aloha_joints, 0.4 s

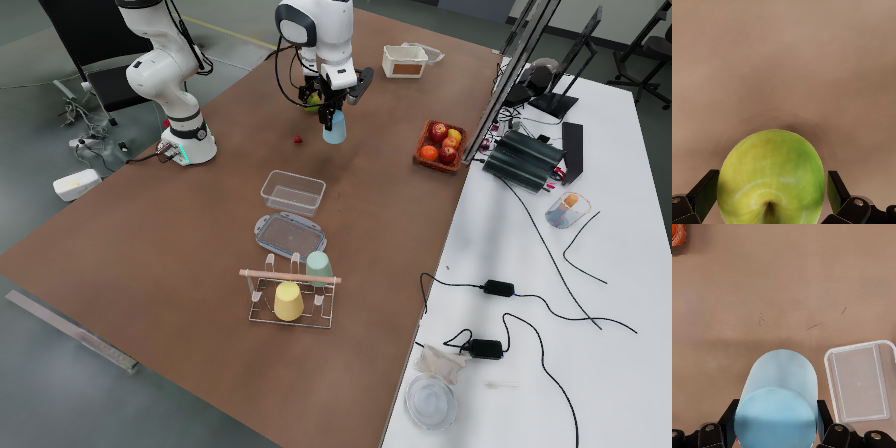R joints 1 -3 5 -120 10 118 2, 530 -444 294, 0 15 -99, 1 -99 -15, 64. L joints -51 35 -17 -108 18 140 -60, 245 -37 35, 0 0 -100, -32 -95 0, 88. Camera 844 -1189 863, -20 56 -81, 90 43 8
[-0.899, 0.605, -0.303, -1.885, 0.306, 2.447, -1.042, 1.00, 0.015, -0.058, 0.089, -2.091, 0.173, 2.053, 0.030, 0.72]

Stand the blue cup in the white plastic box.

[-0.864, 0.513, -0.349, -1.891, 0.274, 2.360, -1.021, 1.00, 0.030, -0.066, 0.083, -2.157, 0.505, 2.112, -0.139, 0.28]
